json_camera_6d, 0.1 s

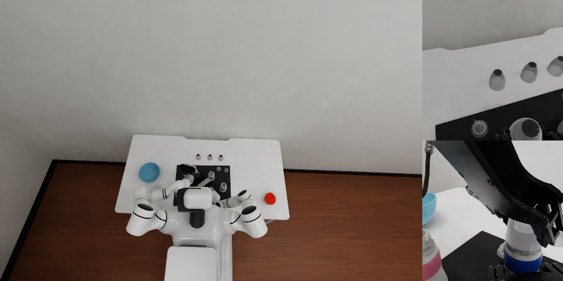R -117 248 1492, -57 -45 69, 79 -54 30, 47. L -115 218 1433, 16 -15 98, 96 24 -12, 43. Camera 1480, 1 -47 -88
{"right": {"position": [-0.117, 0.248, 1.492], "rotation": [-0.234, -0.711, -0.663, 0.786, -0.540, 0.301], "gripper": 0.047}, "left": {"position": [-0.115, 0.218, 1.433], "rotation": [0.214, -0.960, -0.179, 0.964, 0.237, -0.119], "gripper": 0.043}}

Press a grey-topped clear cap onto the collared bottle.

{"right": {"position": [-0.115, 0.249, 1.494], "rotation": [-0.235, -0.712, -0.661, 0.787, -0.539, 0.301], "gripper": 0.062}, "left": {"position": [-0.115, 0.218, 1.433], "rotation": [0.214, -0.960, -0.181, 0.964, 0.237, -0.119], "gripper": 0.056}}
